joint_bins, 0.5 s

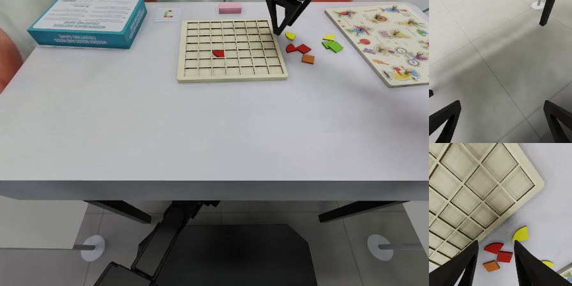R joints -106 24 117 -76 -109 0 75, 644 -127 41, 1 -2 -100, 72 -69 1, 43. L joints -9 -4 -21 79 -11 -10 -17, 445 44 -377, 68 -37 -63, -56 -82 -12, 99. Torso joints 200. Base. Camera 217 26 274, 49 0 -87, -1 -100 -1

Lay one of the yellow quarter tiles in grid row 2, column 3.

130 134 128 128 125 110 127 112 128 128 128 128 128 128 128 252 128 128 128 128
